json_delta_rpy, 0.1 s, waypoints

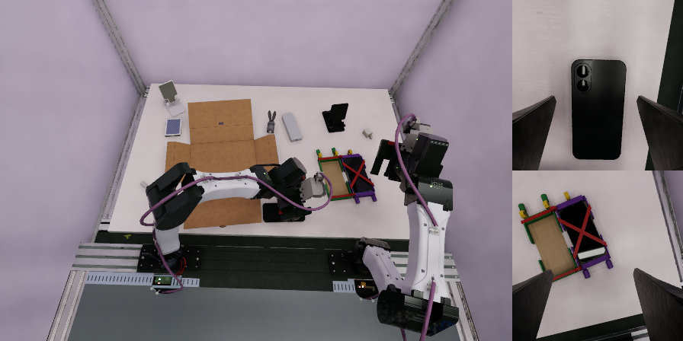R 237 -361 232, 76 -17 -62, -22 -98 0, 85. L 176 -96 60, 5 -63 -77, -100 -8 1, 87. Camera -187 29 930, 49 1 -87, 3 -100 0

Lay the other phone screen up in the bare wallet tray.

{"right": {"position": {"x": -0.6, "y": 0.1, "z": 0.3}, "rotation": {"roll": 0.0, "pitch": 0.1, "yaw": 0.2}}, "left": {"position": {"x": -0.9, "y": -3.0, "z": -18.8}, "rotation": {"roll": -0.4, "pitch": 0.4, "yaw": 0.7}}}
